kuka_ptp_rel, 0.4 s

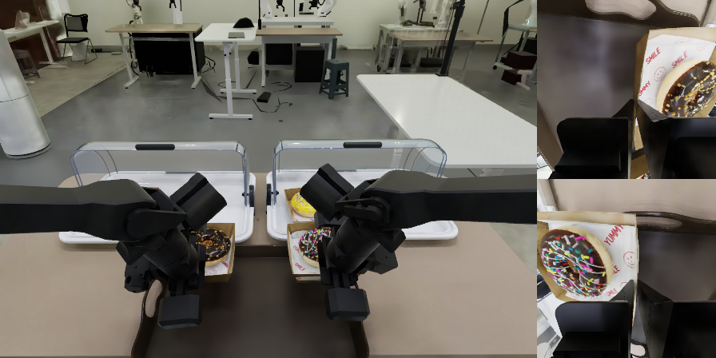R joints 45 103 76 -42 6 132, 302 -126 88, 33 18 -93, -94 -1 -33, 1. L joints -50 107 79 -41 -11 -139, 301 100 85, 38 -15 -91, 92 5 38, 1. Camera -103 -19 553, 84 -1 -54, -1 -100 0

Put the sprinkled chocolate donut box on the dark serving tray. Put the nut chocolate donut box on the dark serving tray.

R: PTP_REL {A1 3.49, A2 0.57, A3 -1.88, A4 2.24, A5 1.67, A6 3.70}
R: GRIP(0.0)
L: PTP_REL {A1 -1.92, A2 -0.78, A3 -3.49, A4 2.51, A5 -0.21, A6 -0.53}
L: GRIP(0.0)
